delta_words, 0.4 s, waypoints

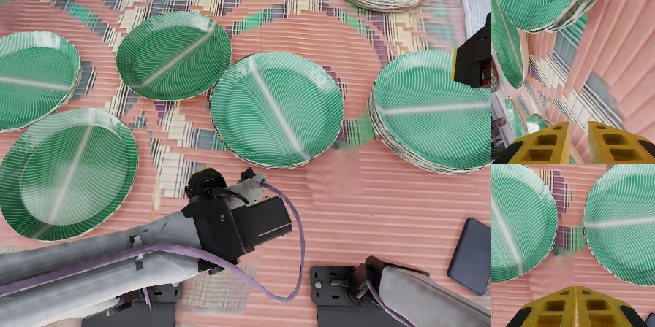R 271 249 217, 1 88 48, 100 -1 0, 0. L -87 471 139, -27 64 72, 22 77 -60, 12. Camera 557, -2 94 35, 100 2 0

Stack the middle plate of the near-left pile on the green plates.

R right 0 L left 70 up 11 near 8 tipaway 2 ccw 30 tipleft 2
